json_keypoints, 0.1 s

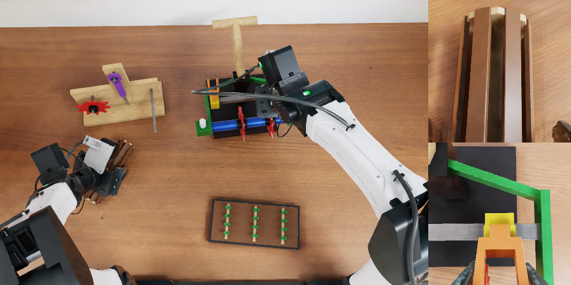R 422 -82 162, 53 4 -84, 10 -99 1, 25. L 309 314 25, 58 -29 -76, -45 -89 0, 72. Camera 25 41 881, 37 2 -93, 0 -100 -2
{"right": {"points": [358.0, -86.9, 263.2, 419.9, -59.3, 161.6, 424.4, -104.2, 162.2]}, "left": {"points": [239.7, 348.9, 116.6, 288.0, 272.7, 25.2, 329.4, 354.8, 24.8]}}

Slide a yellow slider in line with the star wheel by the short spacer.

{"right": {"points": [352.7, -79.1, 251.1, 408.4, -43.4, 147.0, 415.4, -100.5, 147.0]}, "left": {"points": [241.0, 349.2, 118.1, 291.8, 277.0, 26.6, 329.5, 351.9, 26.9]}}
